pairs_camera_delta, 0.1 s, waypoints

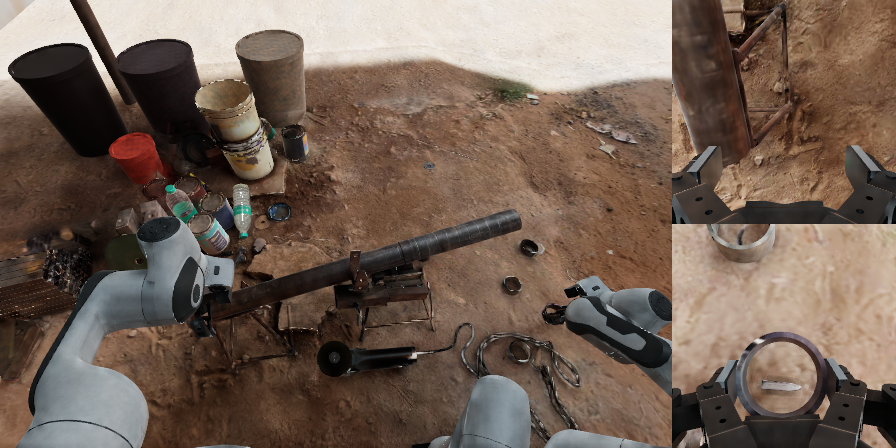R 679 276 1113, -15 29 95, 92 -30 24, 58. L -293 215 858, 1 64 77, 10 77 -63, 85. Camera 1098, -3 -63 -77

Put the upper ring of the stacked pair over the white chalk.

R: position x=+4 y=+5 z=-4 rotation rx=+0.2 ry=-0.2 rz=+0.7 grip=-40
